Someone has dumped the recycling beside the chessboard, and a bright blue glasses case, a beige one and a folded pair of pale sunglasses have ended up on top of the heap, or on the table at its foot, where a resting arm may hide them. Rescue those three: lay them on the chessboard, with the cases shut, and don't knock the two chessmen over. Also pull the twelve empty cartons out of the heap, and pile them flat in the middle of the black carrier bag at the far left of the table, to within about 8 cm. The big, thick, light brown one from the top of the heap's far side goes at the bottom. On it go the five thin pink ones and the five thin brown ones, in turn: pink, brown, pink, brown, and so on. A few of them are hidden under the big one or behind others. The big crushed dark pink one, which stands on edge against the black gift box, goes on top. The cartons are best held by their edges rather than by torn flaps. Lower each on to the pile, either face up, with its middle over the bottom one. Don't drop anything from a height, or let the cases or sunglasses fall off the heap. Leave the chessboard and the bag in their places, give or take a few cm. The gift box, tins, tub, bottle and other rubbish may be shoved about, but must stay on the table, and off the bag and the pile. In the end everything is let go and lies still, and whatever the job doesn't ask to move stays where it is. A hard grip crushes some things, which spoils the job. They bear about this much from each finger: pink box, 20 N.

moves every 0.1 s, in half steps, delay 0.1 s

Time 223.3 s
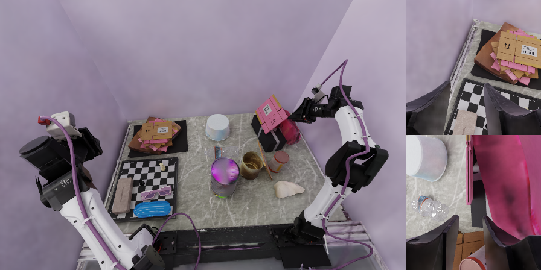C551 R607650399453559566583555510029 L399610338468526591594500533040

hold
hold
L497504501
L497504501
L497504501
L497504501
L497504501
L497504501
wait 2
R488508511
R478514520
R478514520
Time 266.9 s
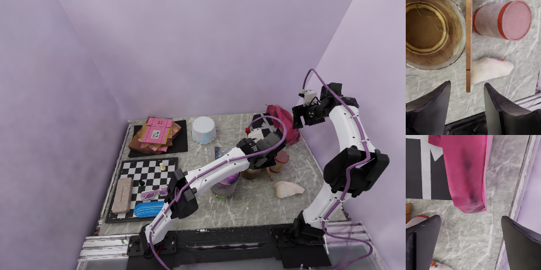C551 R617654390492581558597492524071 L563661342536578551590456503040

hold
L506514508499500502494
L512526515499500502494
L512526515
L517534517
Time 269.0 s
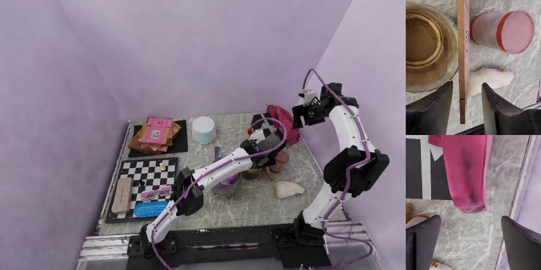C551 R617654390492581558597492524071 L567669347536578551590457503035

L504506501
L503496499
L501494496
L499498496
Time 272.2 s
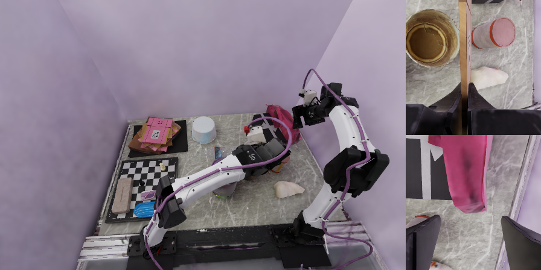C551 R617654390492581558597492524071 L557645338531564571590456500005

L444404491535474502496
L434402494532474499496
L425402501531472496496
L412426522521470488496
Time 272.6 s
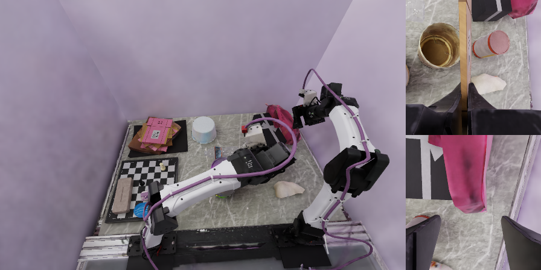C551 R617654390492581558597492524071 L550633334526554580590457500005

L402454537512468485496
L402480548504470482496
L410486562502468477496
L418488562501470473496
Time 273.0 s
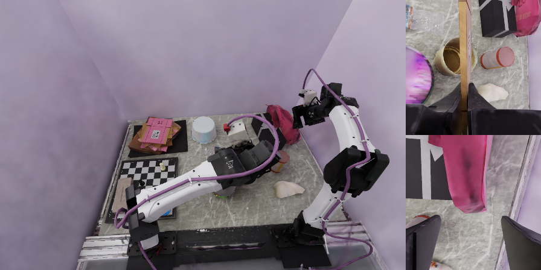C551 R617654390492581558597492524071 L534629338518552584588454510005

L427490557500474470496
L456488542501484473496
L458488540502486471496
L457490544502486471496
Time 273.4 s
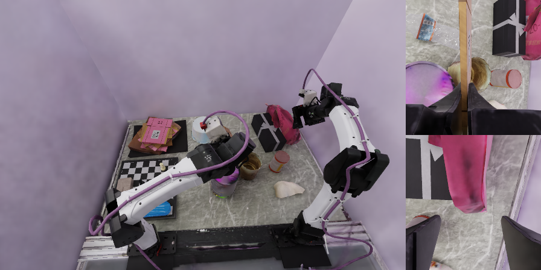C551 R617654390492581558597492524071 L522629344513551585582447520005

L442498550500484470496
L457490544501486473496
L457488542504488472496
L460490541504488470496
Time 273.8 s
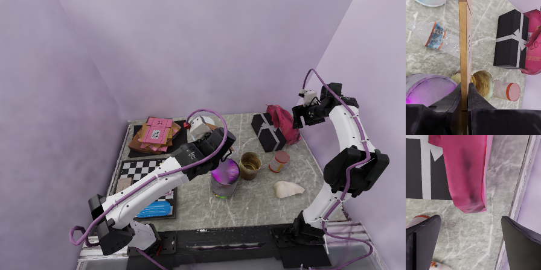C551 R617654390492581558597492524071 L511631349510552585575440527005

L445500548502486469496
L457492544503488473496
L461488545506490472496
L461490545508490471496
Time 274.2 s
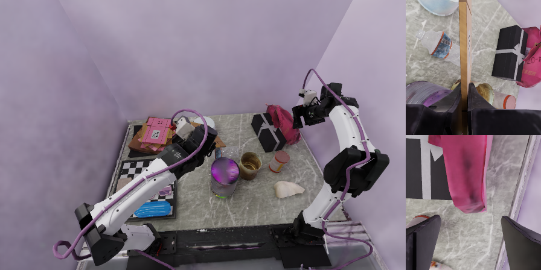C551 R617654390492581558597492524071 L501633354508552585568434533005

L446500551508488471496
L456494546509490475496
L460488547511490474496
L464488549512492472496
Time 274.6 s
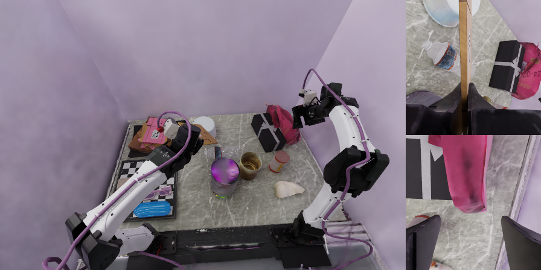C551 R617654390492581558597492524071 L490636358506551586560429538005

L446496555512490472496
L455492548511490476496
L460488547514492477496
L462488548517494476496
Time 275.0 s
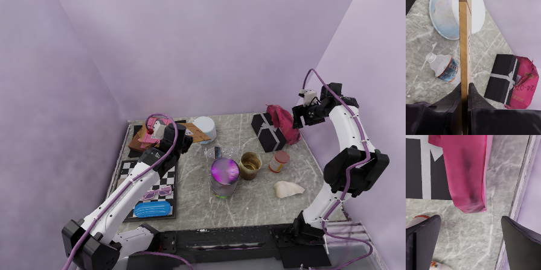C551 R617654390492581558597492524071 L480640363504550586551425542005

L446494555518492474496
L453490549516492478496
L457486550518494479496
L459486551520496479496
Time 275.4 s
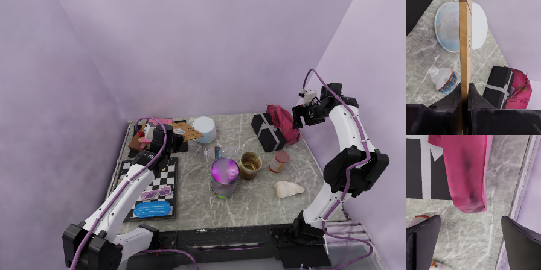C551 R617654390492581558597492524071 L470644368502548587543421543005

L444492557521494478496
L453488549519494481496
L455488550521494482496
L457492555521496482496
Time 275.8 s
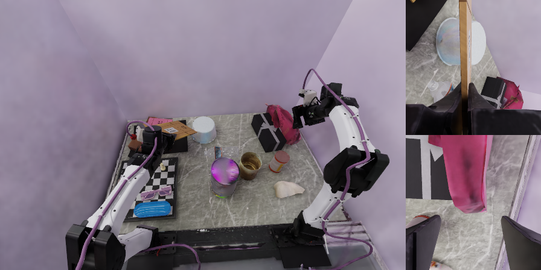C551 R617654390492581558597492524071 L461646372500545589535416542005

L443504560521494482496
L449504554518494485496
L451506555518494485496
L453504555520496486496
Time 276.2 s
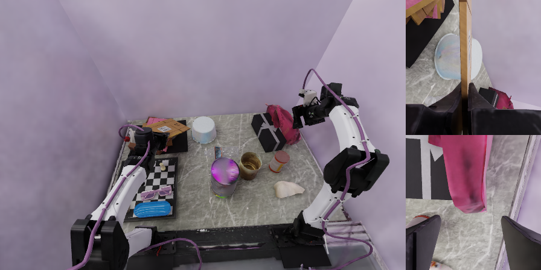C551 R617654390492581558597492524071 L452650377498541591528413540005

L439506563522494485496
L446506555519494488496
L447508553521496488496
L447502553523496489496
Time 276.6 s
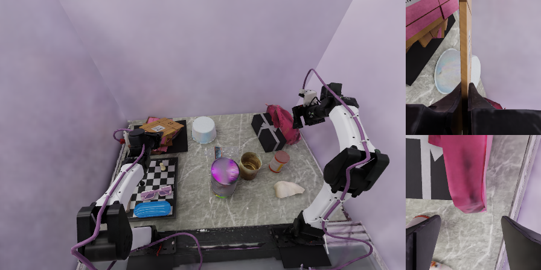C551 R617654390492581558597492524071 L443655382495538592521410538005

L432506559526494488496
L442504550520494490496
L447510547522496493496
L452510547524498493496
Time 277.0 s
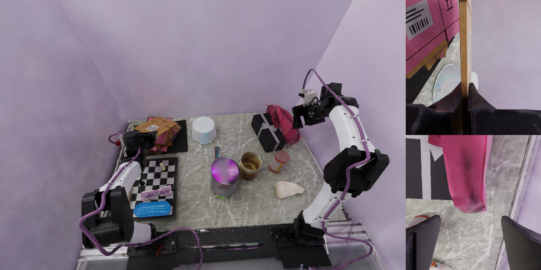C551 R617654390492581558597492524071 L433659387492534594515408535005

L452508547524498493496
L456524540519498494496
L470524532518500496496
L484512526518502498496
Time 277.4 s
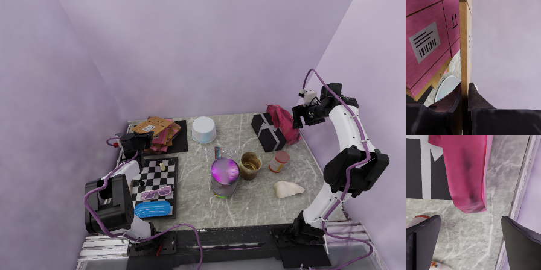C551 R617654390492581558597492524071 L427665391490530595512406531005

L490512522515502499496
L491508518515502501496
L492508516513500500496
L492514516511500500496
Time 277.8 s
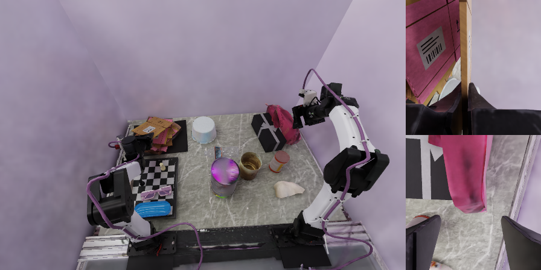C551 R617654390492581558597492524071 L426668392491528596512405529005

L492510516509500499496
L492508516511500500496
L493508514509500499496
L492510512509500499496
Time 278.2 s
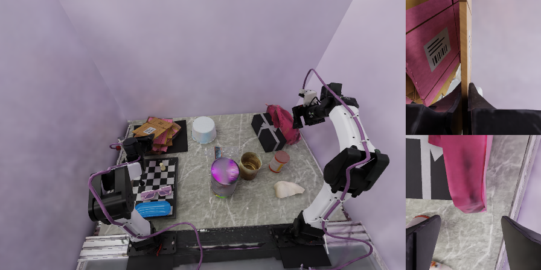C551 R617654390492581558597492524071 L426671392491527596512405528005

L493514513509500499496
L493508513509500499496
L493504514507500498496
L493500513507500498496
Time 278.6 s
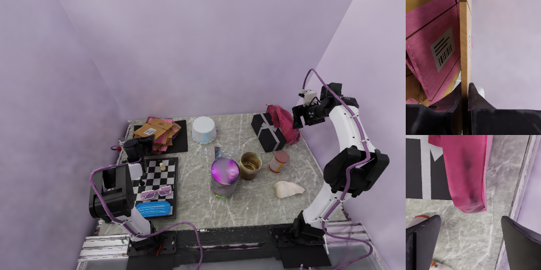C551 R617654390492581558597492524071 L426673392491527596512405528005

L493498513507500498496
L493498513507500498496
L493500513506500500496
L494500511
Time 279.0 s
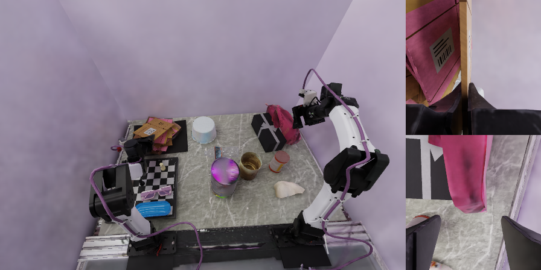C551 R617654390492581558597492524071 L426673392491526596512404527005

L495496509
L495492507
L496492505
L498492506
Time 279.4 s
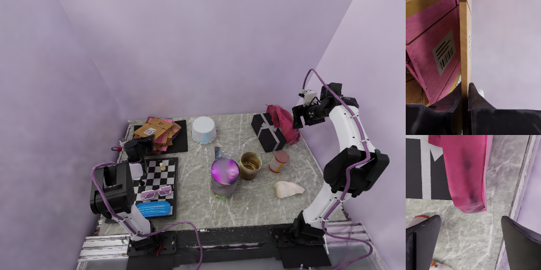C551 R617654390492581558597492524071 L426674393491525596511404526005

L499492504
L499492504
L499492504
L499492504
L499494504
hold
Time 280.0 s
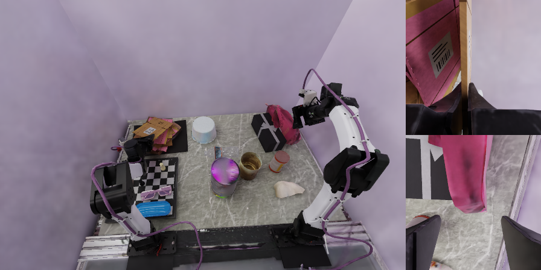C551 R617654390492581558597492524071 L425672394491524597512404525005

hold
hold
hold
R497512508500500500516 L500502500498500499536
R494522517502500501516 L501502498498500499536
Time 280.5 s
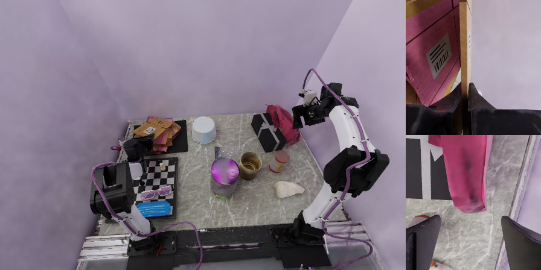C551 R617654390492581558597492524074 L425672394491524597512404525008

R491534525502500501513 L500506500493500495531
R493544531 L499512502484498492500
R490548539 L501518504472496484500
R489548543 L501524504462494480500
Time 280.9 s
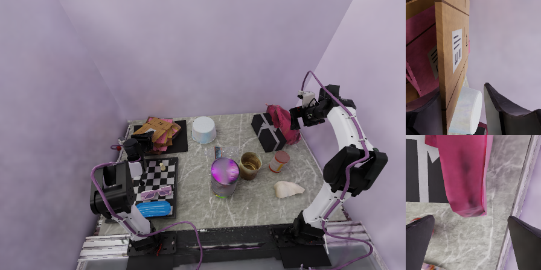C551 R618658392492581558597492524087 L425672395491527596510405528040

R486548546 L501530496456492476500
R487548544 L505534487454492475500
R487546544 L508528458459492479500
R487548544 L511516434467494484500
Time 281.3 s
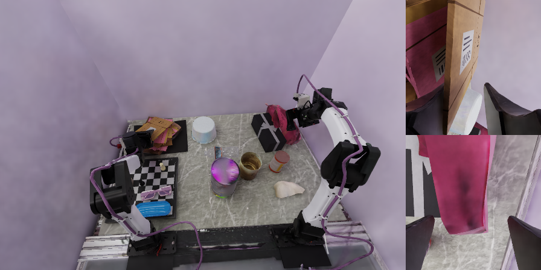C551 R617665397492581558597492525087 L425675396493544589499410544040

R487546544 L508496412479496495500
R487548544 L506478400488500504500
R489536532 L495468401491504518500
R490522522 L486464408491510531500
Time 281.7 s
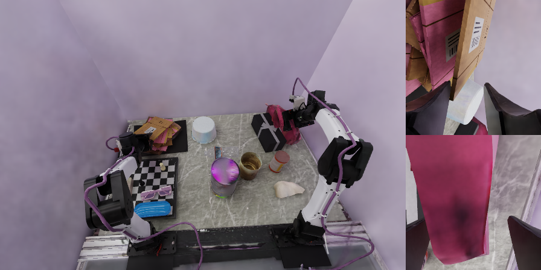C551 R616672402492581558597492525087 L424669386491548587498412548040

R491510514 L490480433491512526500
R490502511 L489482435491516533500
R490504511 L489484435489518538500
R488504509 L495492443489516532500
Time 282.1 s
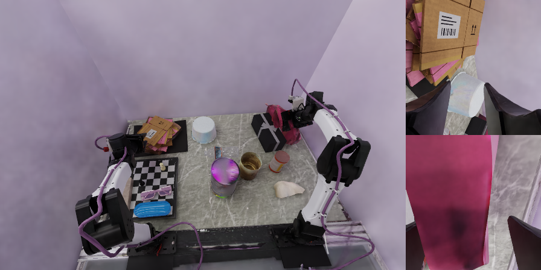C551 R616672403492581558597492524087 L420661379488545588513413547040

R491504507 L492472440493516538500
R494506504 L490462439494518542500
R499506502 L493474449492516535500
R502506501 L487458447494516540500
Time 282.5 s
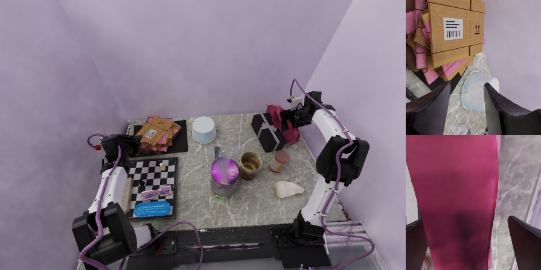C551 R615672404492580559597492524087 L417655371485544589531417546040

R500504500 L485448448495518545500
L490462456494514536500
L488452451496514541500
L489450447495516545500
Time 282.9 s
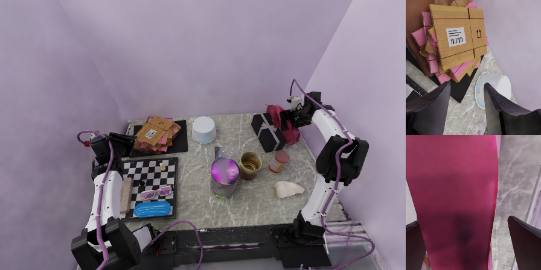C551 R615673404492580559597492524087 L414647366481540590547424544040

L493466455492514535500
L488454451494514540500
L488450449493516544500
L483446441491516550500
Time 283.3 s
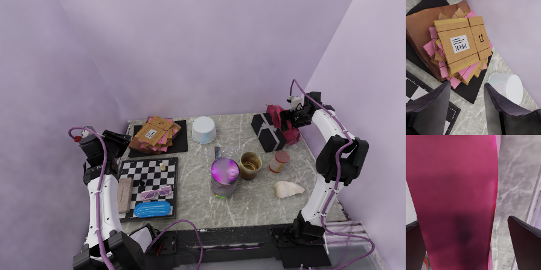C551 R615673404492580559597492524087 L410639361479537590563434542040

L480434436491516554500
L482432436491516556500
L484438437488516557500
L484444437486516557500
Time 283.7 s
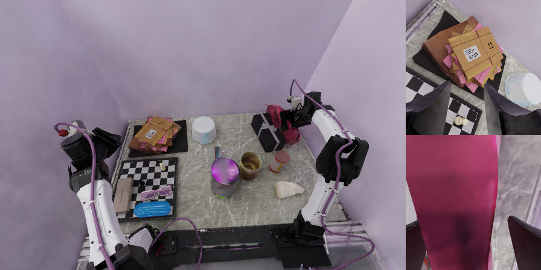C551 R615673404492580559597492524087 L405626352473531591579453539040

L485450440485514554500
L493470455485512541500
L499476461487512536500
L501482466487512531500
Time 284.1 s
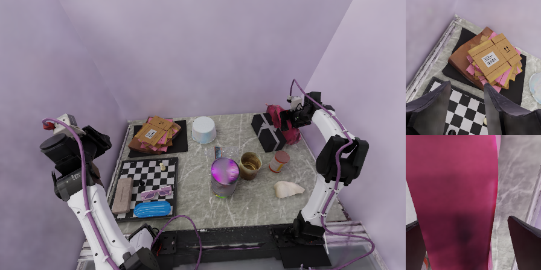C551 R615673404492580559597492524087 L401617346470527591589474537040

L497482465487510529500
L499476468491508526500
L503480473492508523500
L506486477493508519500
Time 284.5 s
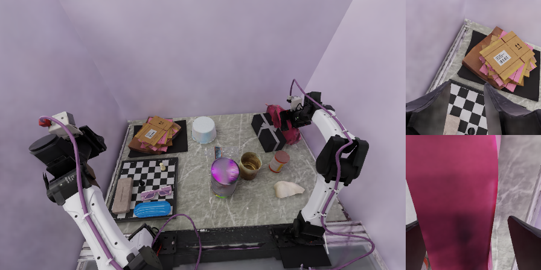C551 R615673404492580559597492524087 L399613342468526591592487536040

L507492479492506516500
L505492480493506514500
L505490480493506513500
L504490482495504513500
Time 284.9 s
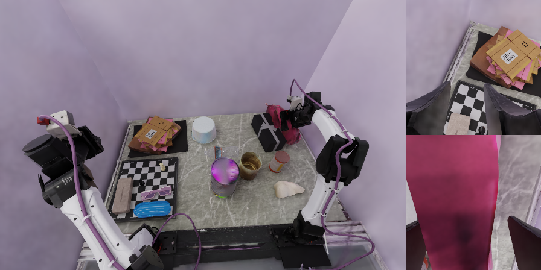C551 R615673404492580559597492524087 L398610340467525591594495535040

L507496486497504509500
L510502491496504505500
L510504491497504503500
L509506493
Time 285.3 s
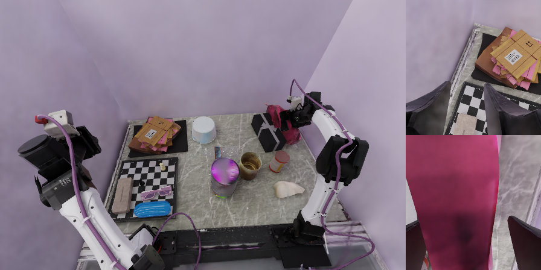C551 R615673404492581559597492524087 L398609339467525591594499534040

L509504493
L511504493
L511504493
L510504495
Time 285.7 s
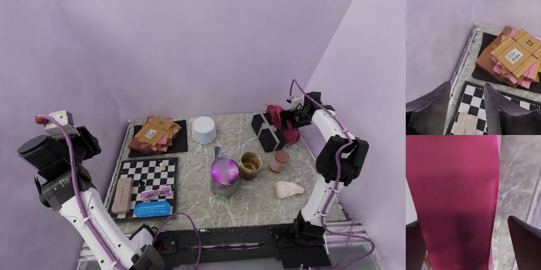C551 R615673404492581559597492524087 L398609339467525591594499534040

L508504496
L503504499
L502504501
L499506502
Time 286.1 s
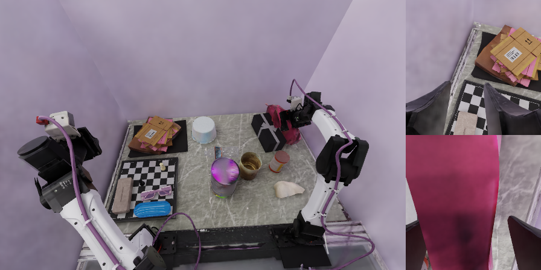C551 R615673404492581559597492524087 L399609338468525591594500533040

L499504502
L499504502
L499504502
L499504502
L499504502
L499504502
L499504502
R502498501501500498493 L499504502
R502498501501500498493 L497504501
R502498501501500498486 L497504501
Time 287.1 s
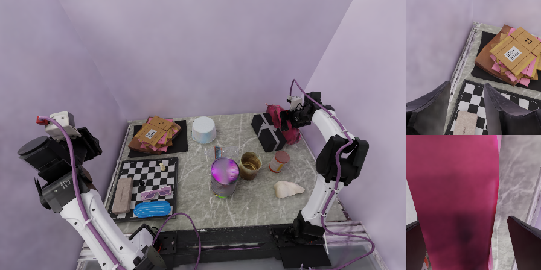C551 R615673404492581559597492524081 L399609338468525591594500533040

R502498501500500500486 L497504501
R500498500500500500486 L499504502
R500498500500500500486
R500500500500500500486 L497504501
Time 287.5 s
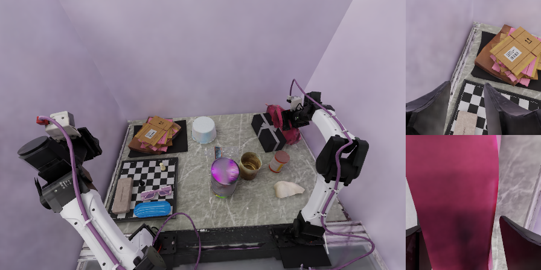C551 R615673404492581559597492524064 L399609338468525591594500533040

R500500500500500500486 L497504501
R500500500500500500486 L497504501
R500500500500500500486
R500500500500500500493
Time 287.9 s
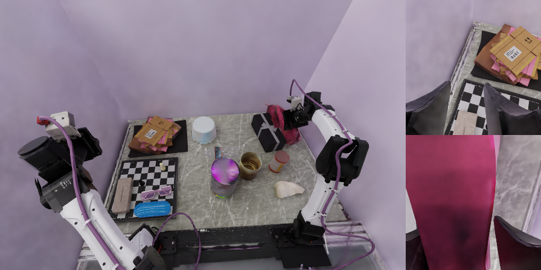C551 R615673404493581559597491523054 L399610338468526591594500533040

R500500500500500500493
R500500500500500500493
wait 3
R499488497502500501490
R499476497504500501490
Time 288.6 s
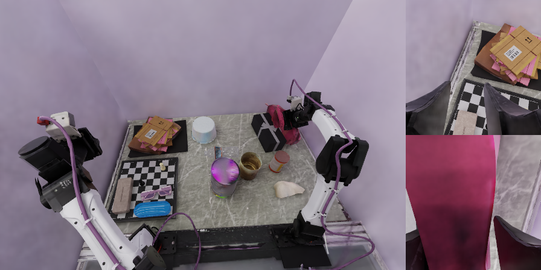C551 R615673404493581559597491524054 L399610338468526591594500533040

R498458493508498503490
R497440490509498503490
R496416488514498503490
R495390485520498505490
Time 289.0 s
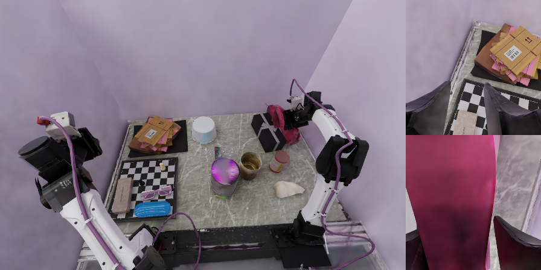C551 R615672403493581558597491524054 L399610338468526591594500533040

R495370483523498506490
R496360486528496506490
R496362486528496506490
R498374482525498507490
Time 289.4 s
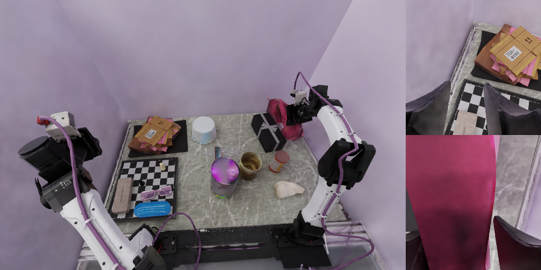C551 R614657402491576564596490525053 L399610338468525591594500533040

R501382479521498507490
R502382477521498507490
R502382477521498507490
R499384474523498508490
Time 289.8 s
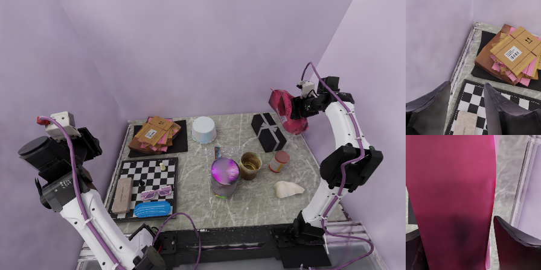C551 R614644401489572569596490525053 L399610338468525591594500533040

R497408478519500507490
R498434482515500505490
R498454487511500506490
R499466491509500505490
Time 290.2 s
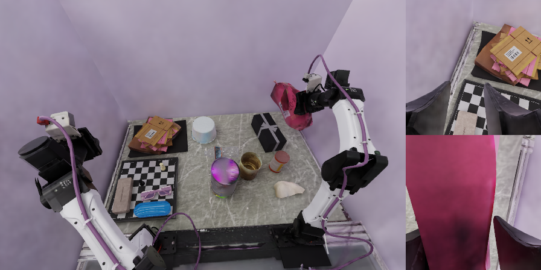C551 R613637399488569572596490525053 L399610338468525591594500533040

R500466494509500505490
R503466497511502504490
R503466497511502504490
R503472497509502503490
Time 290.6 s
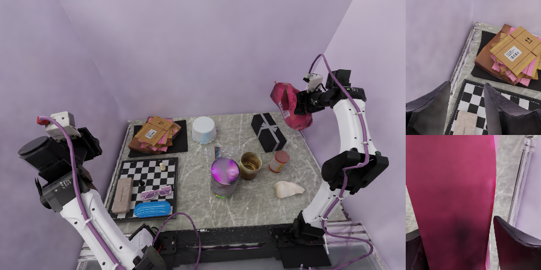C551 R613636398487568572597492525053 L399610338468525591594500533040

R500478500508500501490
R499490504
R499500508
R501504509
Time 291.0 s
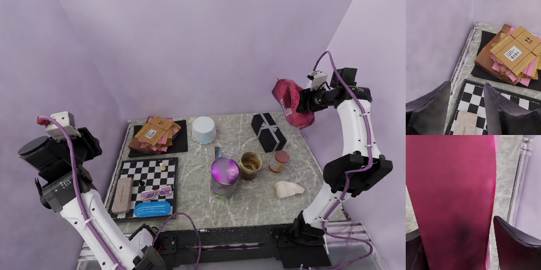C551 R613632397487565575597492524053 L399610338468525591594500533040

R502508507
R501508504
R501510503
R499510502
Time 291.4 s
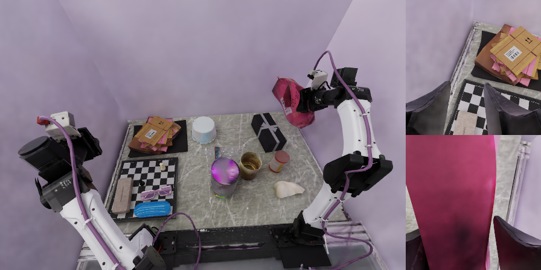C551 R614631398487564575597491524053 L399610338468525591594500533040

R500510500
R500510500
R502510501
R479510495498502506490
R457508489499502510490
R431506480501504515490
R408488474506504519490
R401470473512504519490
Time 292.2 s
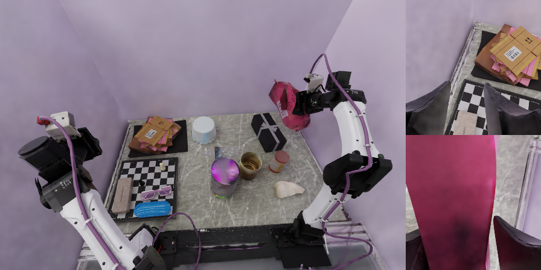C551 R606637396483567573597498524053 L399610338468525591594500533040

R405462475514508520490
R410468479514510522490
R412480479508512524490
R437488486506510519490
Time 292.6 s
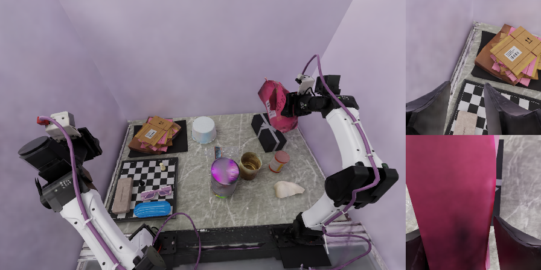C551 R591633392477561576597507524053 L399610338468525591594500533040

R437488486505510521490
R434486487507510522490
R419486482506510525490
R433484485508508520490
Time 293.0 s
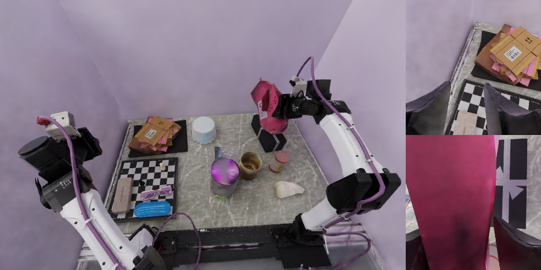C551 R580634389472558576596517522053 L399610338468525591594500533040

R432480489507508522490
R432482489507510524490
R419486488505510527490
R434488489505508523490
